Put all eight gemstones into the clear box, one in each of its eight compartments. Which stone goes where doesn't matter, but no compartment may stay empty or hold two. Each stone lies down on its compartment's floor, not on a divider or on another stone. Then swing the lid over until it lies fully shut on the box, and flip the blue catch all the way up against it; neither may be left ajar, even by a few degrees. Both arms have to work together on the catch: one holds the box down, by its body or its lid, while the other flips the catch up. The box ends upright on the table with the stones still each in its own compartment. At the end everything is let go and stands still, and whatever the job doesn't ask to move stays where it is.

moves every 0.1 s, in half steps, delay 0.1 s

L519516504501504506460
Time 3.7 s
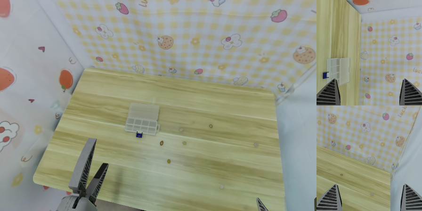C565 R575627241506533594596471504118e544595078 L452614269507536593504407536119e443622113

L537534508501506512460
L560556512503516532460e453490493
L574568514505526548460e432492503
L580576514506530556465
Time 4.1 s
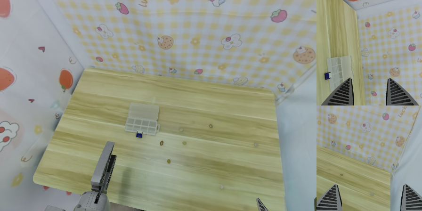C565 R575627241506533594596471504118e544595078 L461622272508534593522408532054e440621113

L582576513506530556489
L580576514506530554500
L578576514508530553500
L576578514508530553500
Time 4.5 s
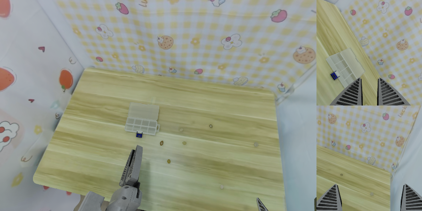C565 R575627241506533594596471504118e544595078 L476637274513535593562424520030e429622119

L574580514508530555500
L572578517508530555500
L572578519508530555500
L577574520508530555500
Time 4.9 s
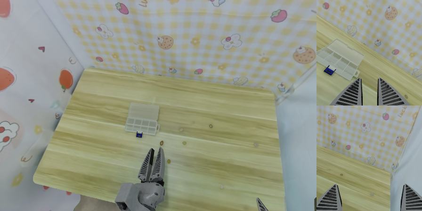C565 R575627241506533594596471504118e544595078 L491654277519536591589454500030e423626132

L579570520508530555500
L579552522507528552500
L581536526509524549500
L561516524507514529500
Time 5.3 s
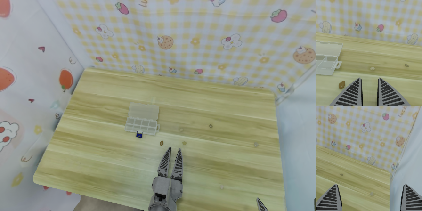C565 R575627241506533594596471504118e544595078 L508667279523540589597491479030e423630149

L538504520503504510500
L519500510
L506500503
hold
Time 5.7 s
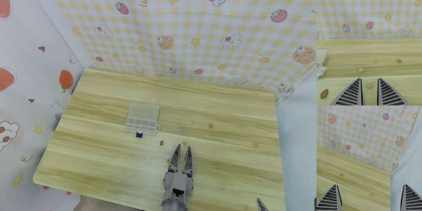C565 R575627241506533594596471504118e544595078 L515669282523540589597499475030e427632157

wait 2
L500506500
L498512500
L501518508
L506522515
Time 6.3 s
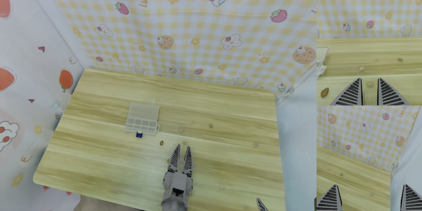C565 R575627241506533594596471504118e544595078 L515671282523540589597500475030e427632157

L506518517
L506512515
L505506512
L505504508
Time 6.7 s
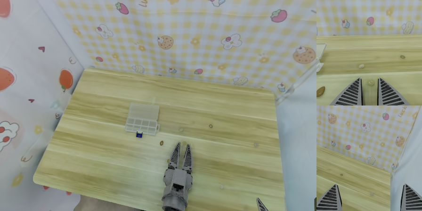C565 R575627241506533594596471504118e544595078 L515675285523540589597500475030e428632159

L505504506
L505506506
L504508504
L502508502
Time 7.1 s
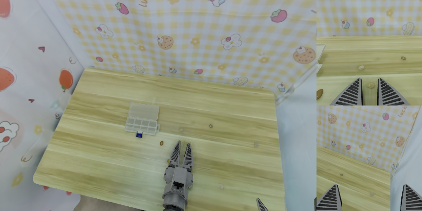C565 R575627241506533594596471504118e544595078 L516675287523540589597500475030e429632160

L502510500
L502510500
L502510500
L502510498
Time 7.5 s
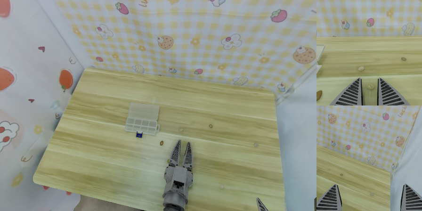C565 R575627241506533594596471504118e544595078 L516675287523539589597500475030e429632161

L502510496
L502510496
L502510496
L502510496
L502510496
L502510496
L502500496
L502490496
L500492496
L496496498
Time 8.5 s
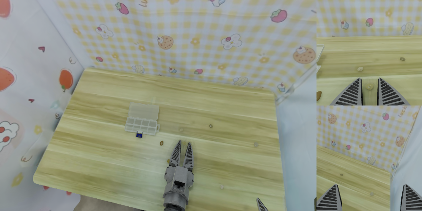C565 R575627241506533594596471504118e544595078 L516674287523540589597500475030e429632161

L496506498
L498510498
L498512498
L500510500
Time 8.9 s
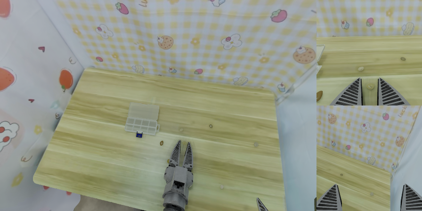C565 R575627241506533594596471504118e544595078 L516675287523540589597500475030e429632161

L500506500500500500495
L500506498498500500495
L500506498498500500495
L500506498498500500495
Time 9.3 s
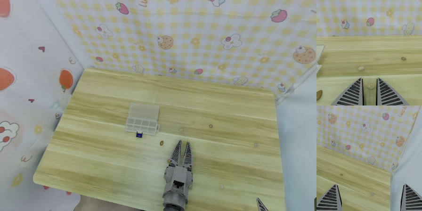C565 R575627241506533594596471504118e544595078 L516675287523540589597500475025e429632161

L500504498498500500495
L500506498500500500495
L500504498500502500495
L500504498498502500495
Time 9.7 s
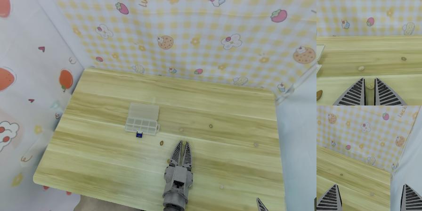C565 R575627241506533594596471504118e544595078 L516675287523540589597500475017e429632161

L502504496498500500495
L500504498500500500495
L502504498500500500495
L502504498500500500495
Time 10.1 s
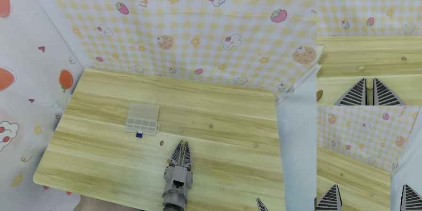C565 R575627241506533594596471504118e544595078 L516675287523540589597500475013e429632161

L502504498500500500495
L502486498498500500509
L500470498
L469450515498502500500
